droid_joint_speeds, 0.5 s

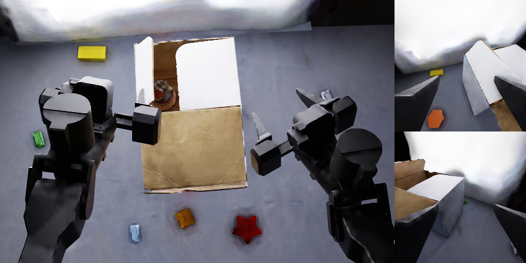R joints 6 105 67 19 -19 -7, 529 -142 183, 86 41 -32, 43 -90 1, 86. L joints -10 113 93 -11 4 2, 567 134 207, 83 -22 -51, -25 -97 0, 85. Camera 279 13 893, 29 -2 -96, -6 -100 0

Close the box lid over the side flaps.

[-0.03, 0.02, -0.34, 0.53, -0.06, 0.05, 0.00, -0.09, 0.13, 0.14, -0.12, -0.08, -0.04, 0.00]
